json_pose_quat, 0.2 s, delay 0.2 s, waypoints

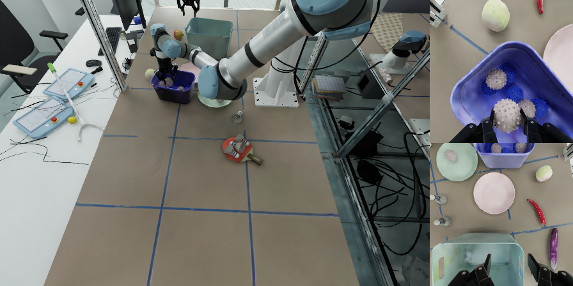R 558 -346 316, 0 -1 -100, 98 -19 0, 70. L 662 71 129, 0 0 -100, -81 -58 0, 47. Camera 369 1119 988, 0 -58 -82, -100 -2 1
{"right": {"position": [0.558, -0.346, 0.316], "rotation": [0.004, 0.773, 0.635, -0.002], "gripper": 0.070}, "left": {"position": [0.662, 0.071, 0.129], "rotation": [0.002, -0.889, 0.458, 0.000], "gripper": 0.047}}

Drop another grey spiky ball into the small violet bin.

{"right": {"position": [0.559, -0.347, 0.317], "rotation": [0.000, 0.773, 0.634, -0.001]}, "left": {"position": [0.663, 0.071, 0.129], "rotation": [0.003, -0.893, 0.451, 0.000], "gripper": 0.070}}
